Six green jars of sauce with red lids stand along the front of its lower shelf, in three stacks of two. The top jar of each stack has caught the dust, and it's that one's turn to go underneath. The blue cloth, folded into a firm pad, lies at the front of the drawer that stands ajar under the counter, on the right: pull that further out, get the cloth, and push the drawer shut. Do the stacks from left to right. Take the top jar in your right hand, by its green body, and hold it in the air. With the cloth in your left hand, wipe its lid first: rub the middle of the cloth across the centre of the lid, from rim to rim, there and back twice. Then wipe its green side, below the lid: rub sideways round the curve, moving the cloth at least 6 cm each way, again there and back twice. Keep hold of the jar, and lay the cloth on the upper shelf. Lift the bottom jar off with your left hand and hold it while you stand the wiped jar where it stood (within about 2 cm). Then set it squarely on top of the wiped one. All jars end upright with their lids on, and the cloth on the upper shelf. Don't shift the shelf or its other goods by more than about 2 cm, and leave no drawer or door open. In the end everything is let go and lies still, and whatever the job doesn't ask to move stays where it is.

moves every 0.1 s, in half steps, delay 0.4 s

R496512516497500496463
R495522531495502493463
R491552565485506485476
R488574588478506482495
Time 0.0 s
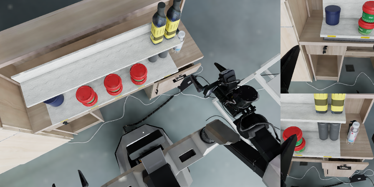C574 R560662320454521586588500547106 L423701218453515587588497547106

R491600604471506478500
R500616608469506477500
R510630602465506480500
R519638593466506482500
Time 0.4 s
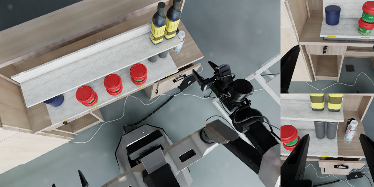C574 R558668329458529586589496546070 L423701218453515587588497547106

R530642581465506484500
R536646573467506485500
R545648560468508488500
R549652548466506491500
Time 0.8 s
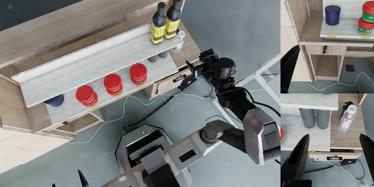C574 R559689348466549580590492544070 L423701218453515587588497547106

R555654533465506493500
R559654526469506495500
R559654513470506498500
R560658502470506498500
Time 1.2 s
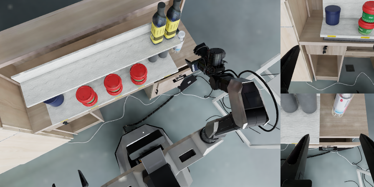C574 R566714360473566570590492542070 L423701218453515587588497547106

R545658508472504497500
R532658521478500500500
R513648536484496501500
R504640540487496500500
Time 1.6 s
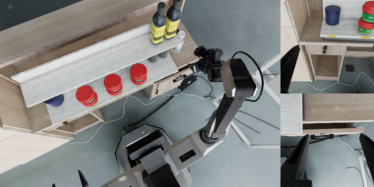C574 R577740364477577559591496540070 L423701218453515587588497547106

R497608532491494500500
R495580522494496499500
R495542509
R495516506
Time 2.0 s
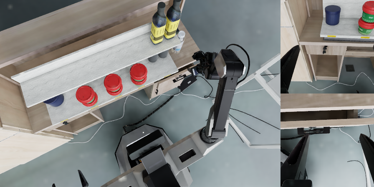C574 R581765370478583551591499541070 L423701218453515587588497547106

R496502503
R497496505
R497494505
R497496505
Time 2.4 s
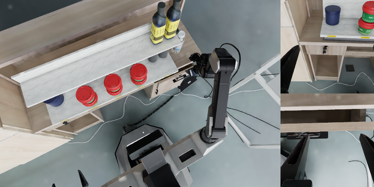C574 R581776372477585547591501542070 L423701218453515587588497547106

R498496504
hold
hold
hold
R494510511
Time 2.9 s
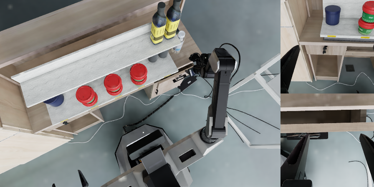C574 R581776373477585548591500542070 L423701218453515587588497547106

R489522521
R485536528
R484548526
R490546515
R495542504
R501536498
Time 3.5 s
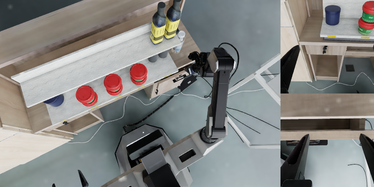C574 R579777378476583550590500543070 L423701218453515587588497547106

R501534498
R501532498
R501532498
R505528491
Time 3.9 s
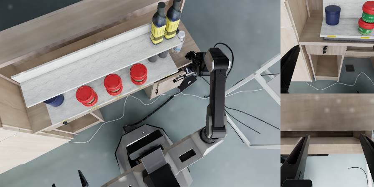C574 R577784380476584549590500543070 L423701218453515587588497547106

R507526486
R514526473
R517528464
R524526440490500497500
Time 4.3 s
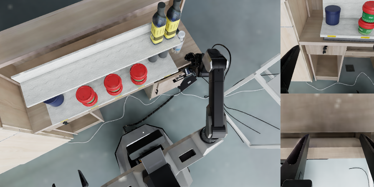C574 R577788381476584549590500543070 L423701218453515587588497547106

R534526418484500496500
R542528402478502495500
R544528399478504495500
R543528401478504495500
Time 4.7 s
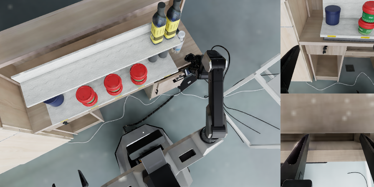C574 R577788380476580554590497544070 L423701218453515587588497547106

R543528401478504495500
R544528399478504495500
R542526398478504495500
R541526400478504495500
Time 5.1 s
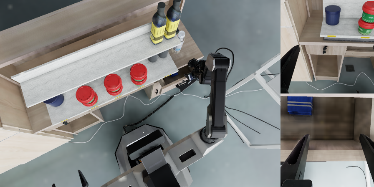C574 R583788368477583550589498545070 L423701218453515587588497547106

R540524401479504493500
R535522412482504495500
R530520421481504497500
R524520433483504498500
